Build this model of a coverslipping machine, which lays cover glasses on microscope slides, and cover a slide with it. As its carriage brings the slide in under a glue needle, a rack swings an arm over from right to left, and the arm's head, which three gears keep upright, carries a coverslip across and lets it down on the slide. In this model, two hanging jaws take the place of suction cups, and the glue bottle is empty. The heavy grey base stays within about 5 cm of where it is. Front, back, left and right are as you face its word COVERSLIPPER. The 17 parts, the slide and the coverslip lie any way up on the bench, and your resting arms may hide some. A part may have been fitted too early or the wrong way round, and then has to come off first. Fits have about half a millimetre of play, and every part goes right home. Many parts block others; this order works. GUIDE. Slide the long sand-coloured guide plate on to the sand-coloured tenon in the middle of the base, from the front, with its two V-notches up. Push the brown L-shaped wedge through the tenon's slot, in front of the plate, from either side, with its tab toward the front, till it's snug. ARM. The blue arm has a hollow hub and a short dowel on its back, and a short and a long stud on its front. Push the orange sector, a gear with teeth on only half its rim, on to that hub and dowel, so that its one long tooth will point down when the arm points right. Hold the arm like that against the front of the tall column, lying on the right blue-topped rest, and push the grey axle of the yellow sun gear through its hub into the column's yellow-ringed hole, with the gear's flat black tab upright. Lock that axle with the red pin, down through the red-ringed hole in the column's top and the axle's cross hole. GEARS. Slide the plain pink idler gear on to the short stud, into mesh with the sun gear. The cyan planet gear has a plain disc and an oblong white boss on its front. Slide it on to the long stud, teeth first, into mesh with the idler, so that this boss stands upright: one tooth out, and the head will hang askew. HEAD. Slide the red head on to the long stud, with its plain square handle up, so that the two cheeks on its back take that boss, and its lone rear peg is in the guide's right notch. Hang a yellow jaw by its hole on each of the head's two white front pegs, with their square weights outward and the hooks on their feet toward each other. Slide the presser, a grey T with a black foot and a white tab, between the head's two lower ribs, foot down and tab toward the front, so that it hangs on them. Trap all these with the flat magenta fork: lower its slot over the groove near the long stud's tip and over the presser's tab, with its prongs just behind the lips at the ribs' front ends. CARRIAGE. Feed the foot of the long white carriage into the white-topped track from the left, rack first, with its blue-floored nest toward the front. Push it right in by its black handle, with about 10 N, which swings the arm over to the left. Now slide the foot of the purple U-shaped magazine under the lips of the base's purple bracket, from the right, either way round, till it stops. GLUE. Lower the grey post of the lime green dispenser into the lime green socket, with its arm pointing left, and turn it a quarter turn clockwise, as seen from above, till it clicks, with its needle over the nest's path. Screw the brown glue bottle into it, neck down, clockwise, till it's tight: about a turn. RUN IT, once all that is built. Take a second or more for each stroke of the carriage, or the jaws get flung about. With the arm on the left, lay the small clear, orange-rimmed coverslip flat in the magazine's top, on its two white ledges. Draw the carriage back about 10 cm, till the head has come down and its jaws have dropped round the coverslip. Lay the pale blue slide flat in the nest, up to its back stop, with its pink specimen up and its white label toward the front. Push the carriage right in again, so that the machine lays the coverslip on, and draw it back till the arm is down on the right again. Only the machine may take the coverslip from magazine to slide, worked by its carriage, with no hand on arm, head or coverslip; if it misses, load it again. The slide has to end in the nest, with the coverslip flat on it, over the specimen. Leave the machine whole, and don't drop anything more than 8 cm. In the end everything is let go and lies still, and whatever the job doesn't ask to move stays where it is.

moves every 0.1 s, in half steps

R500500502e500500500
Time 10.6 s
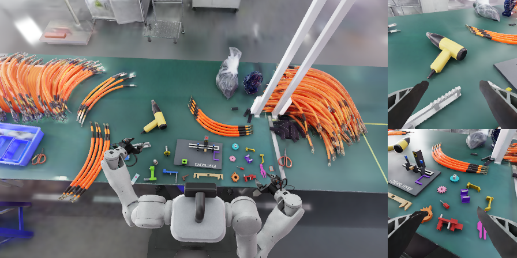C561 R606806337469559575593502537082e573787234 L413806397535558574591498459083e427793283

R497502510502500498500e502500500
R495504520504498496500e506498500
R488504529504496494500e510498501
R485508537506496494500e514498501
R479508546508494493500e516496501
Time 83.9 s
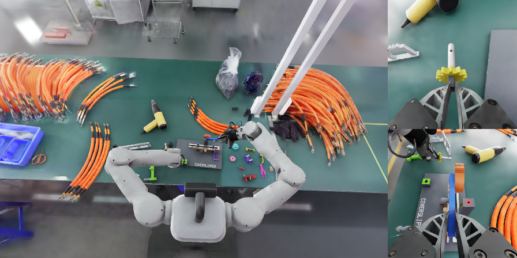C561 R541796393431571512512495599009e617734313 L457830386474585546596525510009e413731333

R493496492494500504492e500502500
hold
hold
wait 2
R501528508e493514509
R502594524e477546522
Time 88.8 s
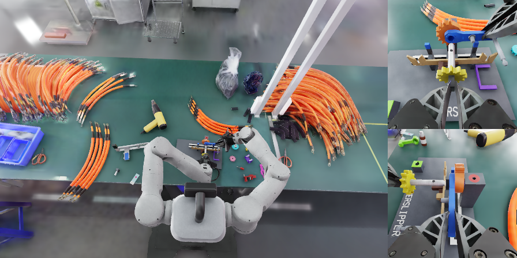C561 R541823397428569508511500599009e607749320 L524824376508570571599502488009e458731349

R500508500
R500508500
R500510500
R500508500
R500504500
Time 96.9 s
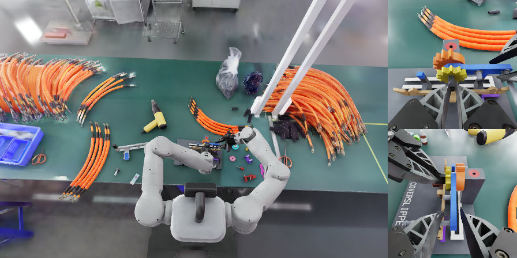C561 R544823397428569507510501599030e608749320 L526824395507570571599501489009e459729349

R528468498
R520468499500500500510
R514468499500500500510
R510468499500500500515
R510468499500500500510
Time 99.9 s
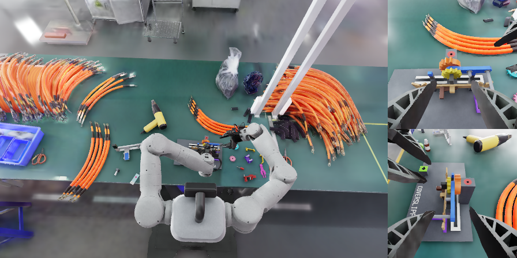C561 R549811396428569507510501599059e612743317 L526810387508570571599501489058e456720348

L498496496
L498502496
L498502496
L496502496
L496502496
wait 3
L494500502502502502500e498496500
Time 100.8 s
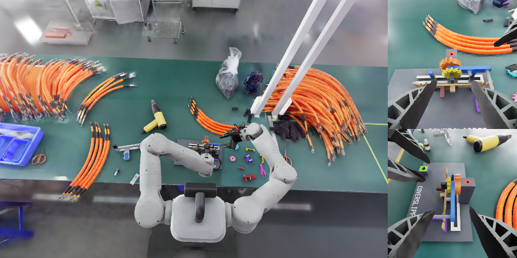C561 R549811396428569507510501599059e612743317 L525809386507570571599502488058e455718348

L483500509506506504500e496486498
L465500516514514505500e490470495
L445498520519520509500e485458491
L429498517519522513500e483450487
L417494514519524515500e481444483
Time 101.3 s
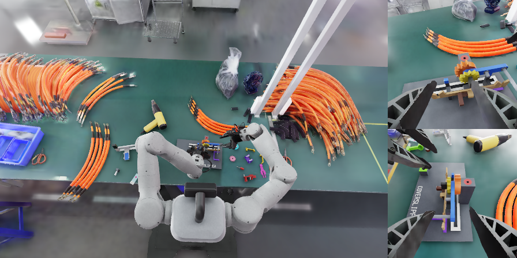C561 R549811396428569507510501599059e612743317 L513809390515560578596510474058e453710346

L410494504515524515500e479440479
L408490496509522513500e478440477
L411488490507520512500e478444475
L421488487505516510500e482454477
L439492484501510508500e487466481
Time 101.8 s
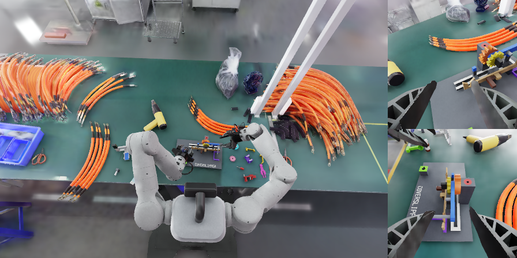C561 R549811396428569507510501599059e612743317 L493808387524557579588521458058e448698341

L465492490500506504500e491478489
L488496497e496492494
hold
hold
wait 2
R516510495500504500500e507500489
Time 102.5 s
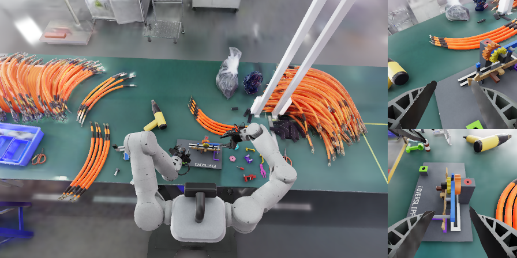C561 R550811396428569507511500599059e613743315 L490807387525557578587522456058e447695340

R554540476502508498500e524500466
R605578447500516496500e542500437
R638604410498522496500e552496412
R652608383498526498500e551490396
R645596364496528498500e545482395
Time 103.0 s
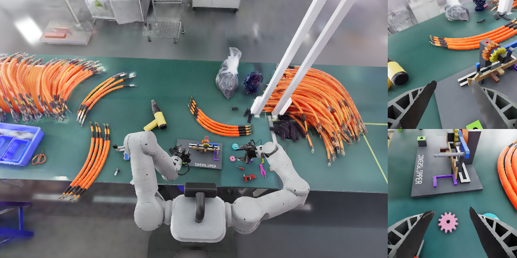C561 R580830378432570522528498596059e623742298 L490807387525557578587522456058e447695340

R627576363494526498500e533476401
R596552381494522500500e521478420
R557530424498514500500e510484449
R520512467e505492480
R499504492
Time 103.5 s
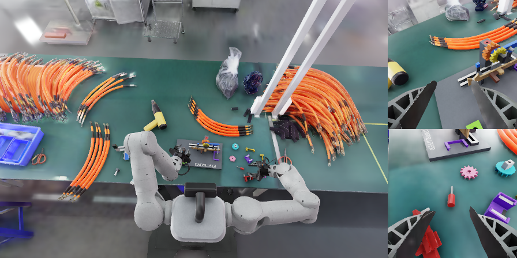C561 R597839358436571529541500591059e628738283 L490807387525557578587522456058e447695340

hold
hold
hold
R496502500500500500489
R494504502500500500489
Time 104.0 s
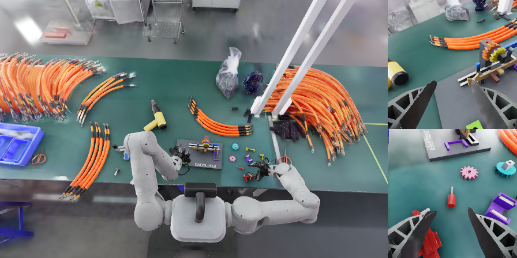C561 R597839358436571529541500591052e628738283 L490807387525557578587522456058e447695340

R494506502500500500494
R494506502
R496508500
R494508500
R498508498
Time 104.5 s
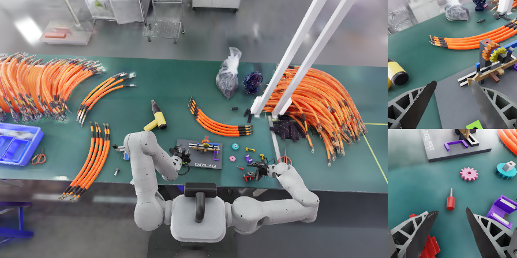C561 R596840359435570529541500591049e627738284 L490807387525557578587522456058e447695340

R498508498498500500489
R496508498498500500489
R496508500500500500494
R496510500
R496510498
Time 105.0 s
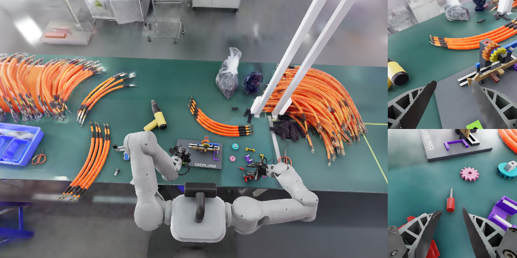C561 R595841359435570529541500591038e627739285 L490807387525557578587522456058e447695340

R496510498
R498508498
R498506500498500500488
R498508500498500500488
R496508500498500498494
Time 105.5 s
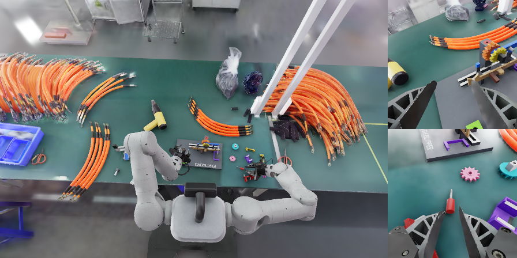C561 R594842360435570529541500591027e627739285 L490807387525557578587522456058e447695340

R496510498
R494508498
R492508499
R492510499
R494510498
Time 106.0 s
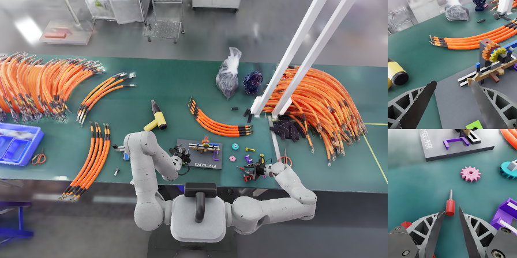C561 R593843360436571529541500591027e627740286 L490807387525557578587522456058e447695340

R496510498
R496510500
R496510500
R498510498
R498510498
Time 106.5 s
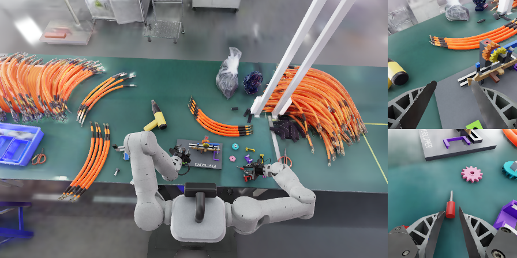C561 R591845361435571529541500591027e626741287 L490807387525557578587522456058e447695340

R496510498
R496510500
R498510500
R498510500
R496510498
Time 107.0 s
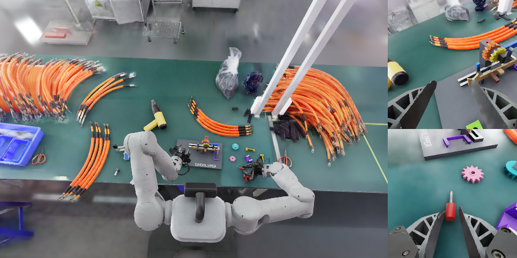C561 R590846361435571529541500591027e626741288 L490807387525557578587522456058e447695340

R498508498
R500506496
R502504498
R502504498
R502504498
R500504498
R500504498
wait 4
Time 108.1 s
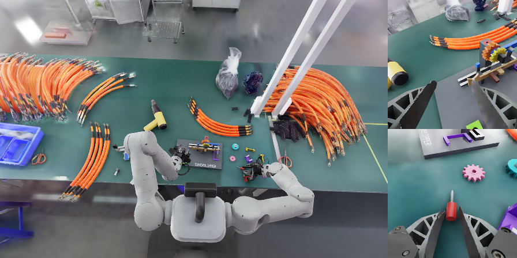C561 R590847361436571529541500591027e626742289 L490807387525557578587522456058e447695340

R500500500500500500474
R500500500500500500474
R500500500500500500488
R500500500500500500488
R500500500500500500488
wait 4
R500472500
R500446500
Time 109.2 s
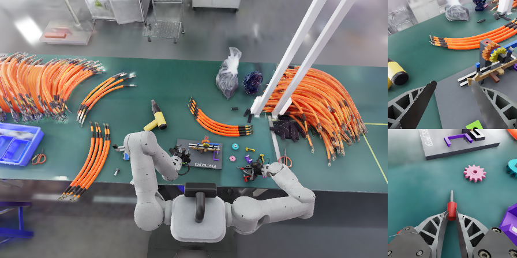C561 R590844360436572528541501591013e626740287 L490807387525557578587522456058e447695340

R500428506
R498426506
R498426504
R496426504
R496454506
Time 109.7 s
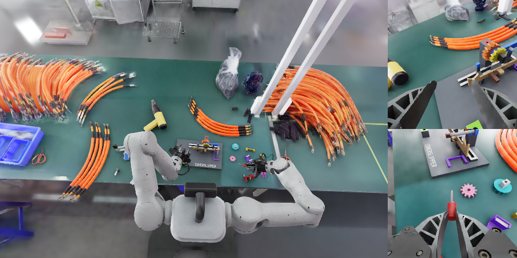C561 R590828361436571528541501591013e628734278 L490807387525557578587522456058e447695340

R498482506
hold
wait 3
R490496503502496500490e500500504
R467496512506484496490e499504518
R434492525511468489490e497506538
